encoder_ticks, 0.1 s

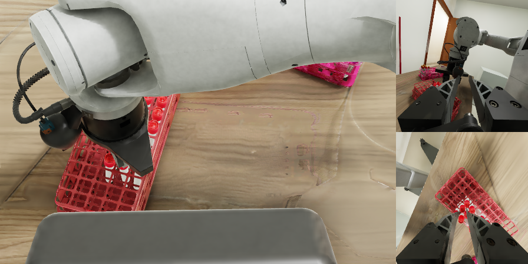R joints 3 -83 -20 -92 25 49 61, 338 78 105, 0 0 -100, 87 50 0, 21. L joints 151 -11 -115 -105 -81 -17 -69, 280 198 243, 22 -98 0, -93 -21 29, 25. Camera 6 -4 842, 44 -2 -90, -1 -100 1
2084,1104,1826,1004,2335,2604,2741,21,3763,1920,741,858,1129,1849,1264,25

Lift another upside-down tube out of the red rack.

2093,1096,1826,1036,2335,2582,2755,19,3763,1920,741,858,1129,1849,1264,26
